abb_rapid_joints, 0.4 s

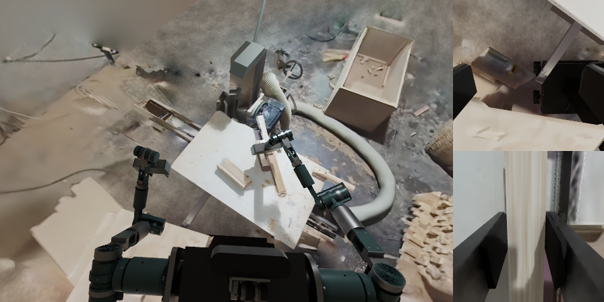R joints -40 91 57 -55 21 84 13, 636 -131 113, 26 7 -96, 26 -97 0, 26. L joints -110 -87 102 -115 -10 132 -17, 436 421 183, 3 -2 -100, -1 -100 2, 80. Camera 50 49 1239, 46 2 -89, 6 -100 0
T_ROB_R: MoveAbsJ [-39.7,91.1,56.6,-54.7,21.2,84.1,12.7], vmax, fine, tool0;
T_ROB_R: g_MoveTo 25.5;
T_ROB_L: MoveAbsJ [-110.3,-87.2,102.0,-115.2,-9.7,132.0,-16.6], vmax, fine, tool0;
T_ROB_L: g_MoveTo 80.0;

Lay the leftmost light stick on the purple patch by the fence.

T_ROB_R: MoveAbsJ [-41.4,91.6,56.0,-51.7,20.3,80.1,12.2], vmax, fine, tool0;
T_ROB_R: g_MoveTo 0.0;
T_ROB_L: MoveAbsJ [-110.4,-87.0,101.8,-115.2,-9.8,132.1,-16.4], vmax, fine, tool0;
